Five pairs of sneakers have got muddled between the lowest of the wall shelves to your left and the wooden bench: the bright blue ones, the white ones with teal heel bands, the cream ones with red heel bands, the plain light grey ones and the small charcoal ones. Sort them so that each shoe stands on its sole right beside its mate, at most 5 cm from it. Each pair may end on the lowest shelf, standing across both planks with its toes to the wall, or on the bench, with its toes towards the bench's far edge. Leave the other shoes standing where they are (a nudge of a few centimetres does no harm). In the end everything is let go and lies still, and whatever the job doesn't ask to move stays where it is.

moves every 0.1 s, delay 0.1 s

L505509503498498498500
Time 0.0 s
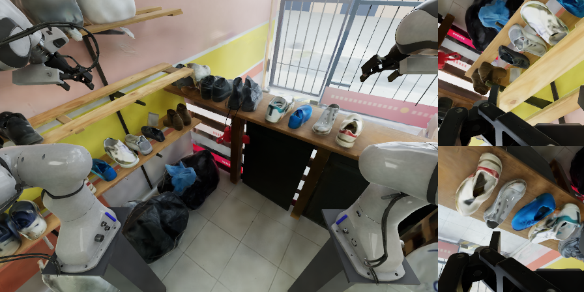C543 R631584415500588547400498504089e612540266 L365586420501589546400501500088e377540272

L510518506497496495500
L516529510495494492500
L521536515494493489500
L524541518494492488500
L525542519494491487500
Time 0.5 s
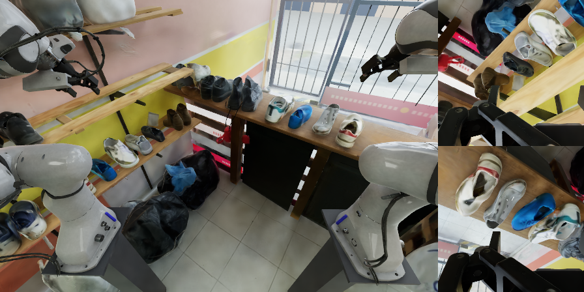C543 R631584415500588547400498504089e612540266 L370595422507591541401509495088e376536276

L525542519494491487500
L525541519494491487500
L523540518494492488500
L522539518495492488500
L520538517495492488500
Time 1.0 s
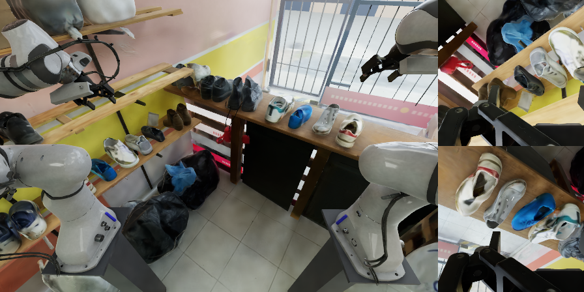C543 R631584415500588547400498504089e612540266 L378611427517592535404523485088e373527288

L518538516495493488500
L516536515496493489500
L514535514496494491500
L511533513497495492500
L509532512497496493500
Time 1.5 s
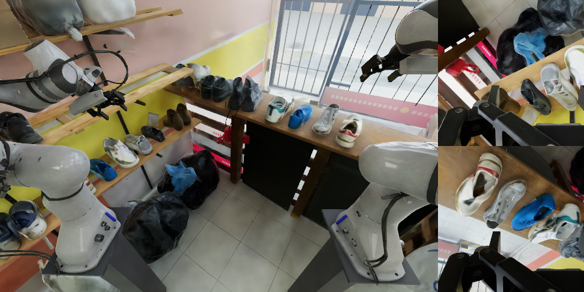C543 R631584415500588547400498504089e612540266 L384624431526591532409534476088e368520302

L507531511498497494500
L505530510498498495500
L504529509498498496500
L502527509498498496500
L501526509498499497500
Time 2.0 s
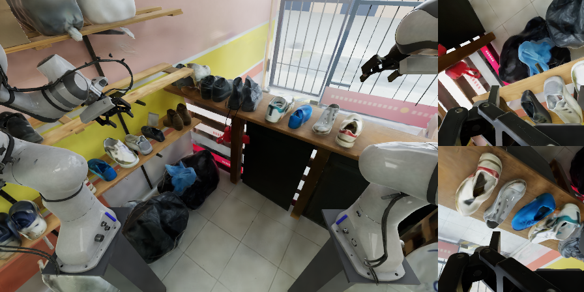C543 R631584415500588547400498504089e612540266 L386635433531590529413539470088e365516315

L500525509499499497500
L498525510499500498500
L497524511499500498500e507495541
L495525511498500499500e510496542
L494526511
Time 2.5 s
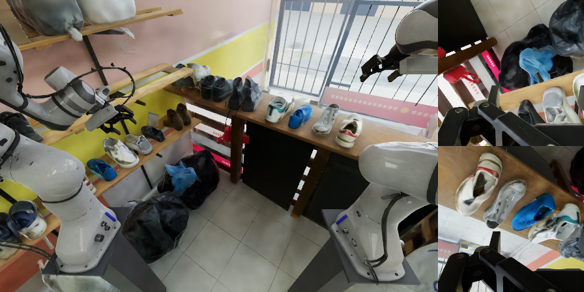C543 R631584415500588547400498504089e612540266 L387645433535590527415542468088e365514327

L492529511498500501500
L491531510497500502500
L487533509497499503500
L485535508497499503500
L482537505497498504500
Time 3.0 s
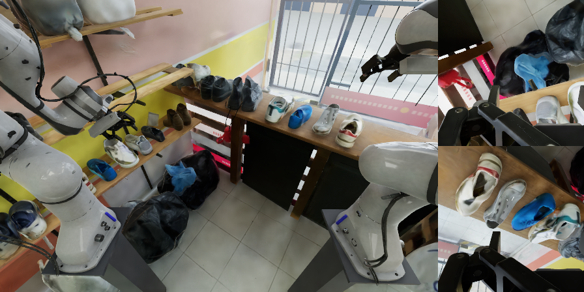C543 R631584415500588547400498504089e612540266 L384656433535591524416541464088e370514340

L479539503497498506500
L476540501497497508500
L474541499497496509500
L472540496497495510500
L470539495497494510500
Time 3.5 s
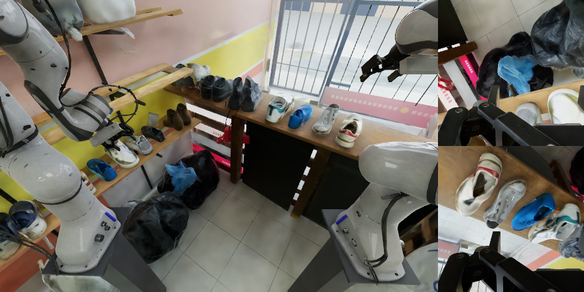C543 R631584415500588547400498504089e612540266 L376670430527594521416534457088e378516355

L470538493497494511500
L470536492497494511500
L471535491497494512500
L470534490497494512500
L470533490497494512500
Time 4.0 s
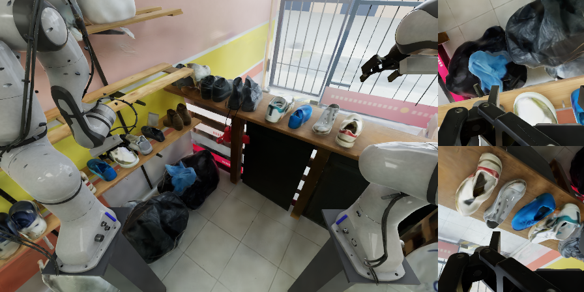C543 R631584415500588547400498504089e612540266 L366682423514597519418522447088e387522369

L469532489497493512500
L469530489498493512500
L468528489498494512500
L469526490498495512500
L468525490498495512500
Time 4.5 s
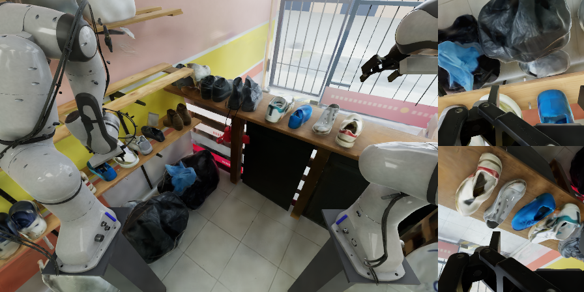C543 R631584415500588547400498504089e612540266 L356692416500599516422510438088e394531380

L467523491499495511500
L466521491499495511500
L467519492500495511500
L468518493501495510500
L468516494502496509500
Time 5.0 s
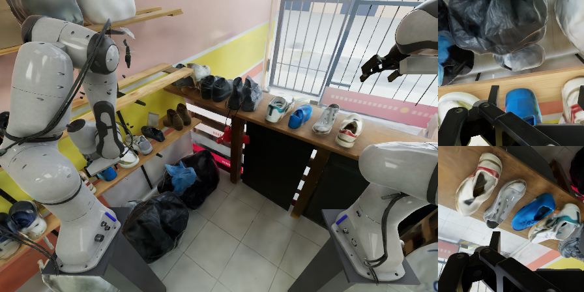C543 R631584415500588547400498504089e612540266 L345699410486598513428499431088e402541388

L467514494502496509500
L467511495504497509500
L467509496505497508500
L467506497506498508500e519527510
L468503497506498507500
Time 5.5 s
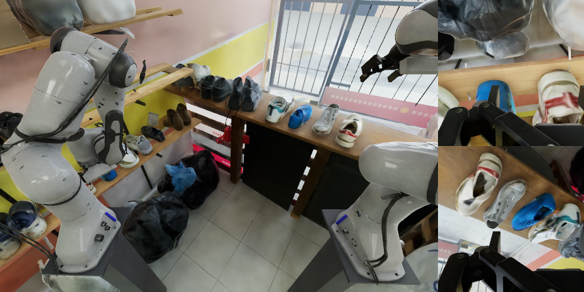C543 R631584415500588547400498504089e612540266 L333703406476596515433495426088e409550393

L469500497507498507500
L470498498508499506500
L472496497508499506500
L474495496508499505500e520522501
L476495495507499505500e521524500
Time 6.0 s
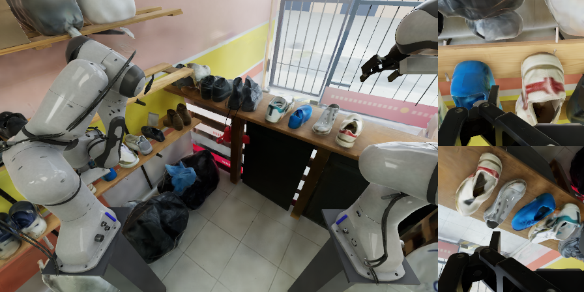C543 R631584415500588547400498504089e612540266 L322703404468592522437497423088e413558396

L477495495507499505500
L477496495507499506500
L479497496506499505500
L483497498505500504500
L486499500504500503500e514522500
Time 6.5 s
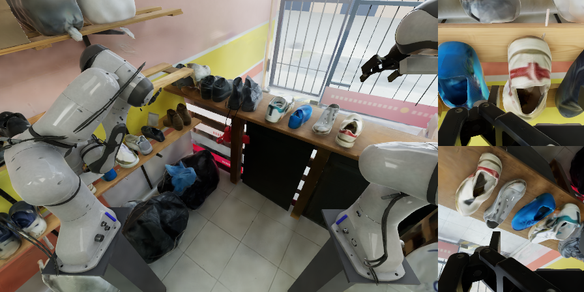C543 R631584415500588547400498504089e612540266 L314702402463589527439499421088e417565397

L488500502504500503500e514522500
L489501503503500502500
L493501502503500501500
L494502504e512518499
L494503506e511519499
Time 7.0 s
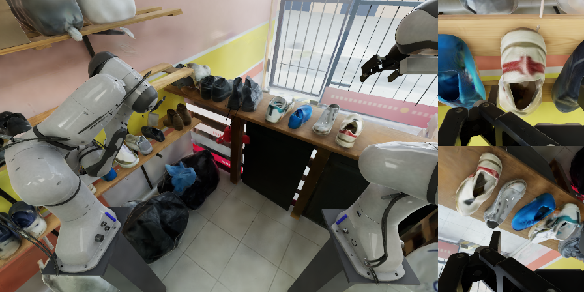C543 R631584415500588547400498504089e612540266 L311703401461587529438499421088e420571398

L494504507
L495504507
L497503507
L498503506e507510499
L500502505e506508498
